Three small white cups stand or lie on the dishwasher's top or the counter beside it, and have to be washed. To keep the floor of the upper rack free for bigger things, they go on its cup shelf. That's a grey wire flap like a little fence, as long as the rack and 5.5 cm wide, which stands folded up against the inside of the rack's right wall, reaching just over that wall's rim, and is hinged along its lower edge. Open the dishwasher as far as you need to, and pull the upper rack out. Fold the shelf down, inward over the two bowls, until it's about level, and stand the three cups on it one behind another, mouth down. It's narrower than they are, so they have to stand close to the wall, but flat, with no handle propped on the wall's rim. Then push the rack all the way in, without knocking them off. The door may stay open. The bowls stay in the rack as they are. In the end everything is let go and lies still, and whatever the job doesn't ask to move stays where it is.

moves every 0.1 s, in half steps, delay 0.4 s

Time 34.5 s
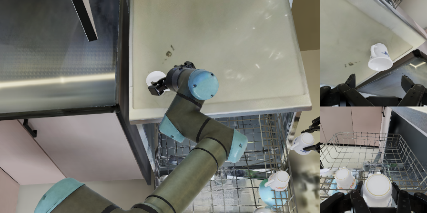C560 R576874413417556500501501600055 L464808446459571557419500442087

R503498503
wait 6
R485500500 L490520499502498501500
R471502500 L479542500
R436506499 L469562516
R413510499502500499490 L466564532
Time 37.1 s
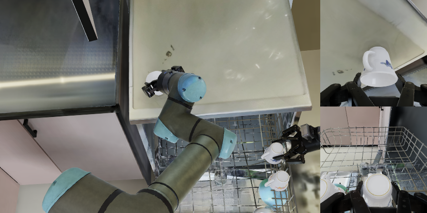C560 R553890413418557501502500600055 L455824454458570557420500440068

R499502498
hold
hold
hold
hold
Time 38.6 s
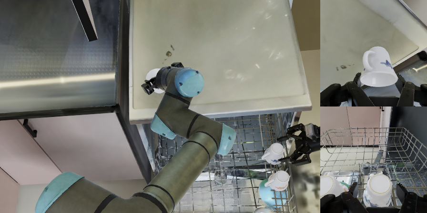C560 R558886412417556500501501600074 L458816451463575555420505440068

R491358427515488500500 L615520409478486415490
R491358429514488502500 L615518409478486415490
R489356437514488502500 L613518409478486415490
R488352447514488502500 L613518409480486414490
R484348467514488502500 L613518409480486416490
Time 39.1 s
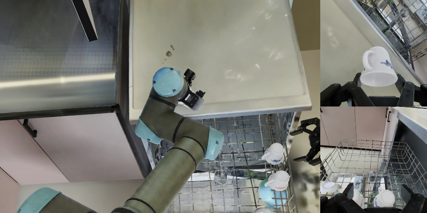C560 R562860402417556500495493600087 L481817432510591541440539430068

R483344479514488502500 L613522409478488415490
R486370492512490501500 L613520409478488415490
R485400494510492501500 L615520407478488415490
R492450498504496499500 L608520410479488419490
R496476501 L603520414480490424490
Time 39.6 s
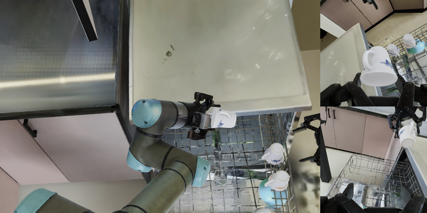C560 R560827390417555497486483597087 L506822412563571531481553417068

R500498500 L573516437485492444490
L553510459488496461490
L521502483494498484490
L512500493498500493490
hold
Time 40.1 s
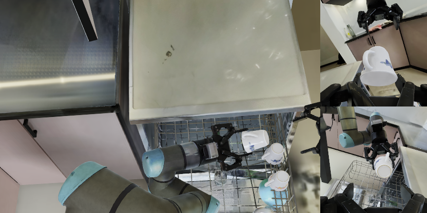C560 R558811389417555496481478596087 L530826392592525531520538410068

L502496501
L502496499
L502496499
L502496499
L500496500
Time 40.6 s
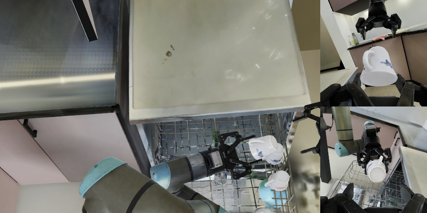C560 R558811389417555497481478596087 L534827389594516531525532409068

L500496500
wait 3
R485506500
R471512500
R442524498502498501500
R426532498
R424536497502498499500
R438532499
R459524499
R467518499
R484512500500498500460
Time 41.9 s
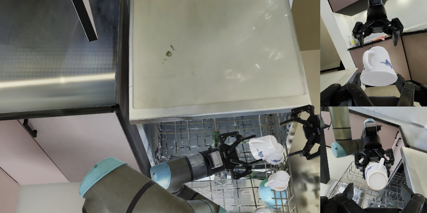C560 R547816389417555496480477595087 L534827389594516531525532409068

R492508500498498499460
R499502502500500500460
R499502502500500500460
R499500502500500500460
R500500500499500502460
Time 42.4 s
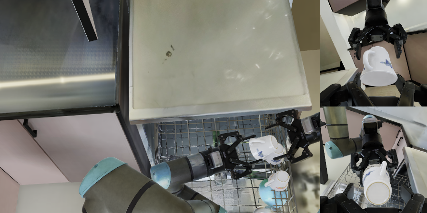C560 R539820388417556496480477595079 L534827389594516531525532409068

R500500500499500502460
R500502500499500502460
hold
hold
hold
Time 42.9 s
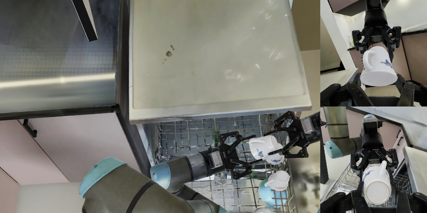C560 R539820389417556496479477595052 L534827389594516531525532409068

L500500500500500500520
L500500500500500500520
L485498494500500500520
L470496489500500500512
R507514491498502491490 L433492479503500503500
R513526485498504485490 L412488473509498507500
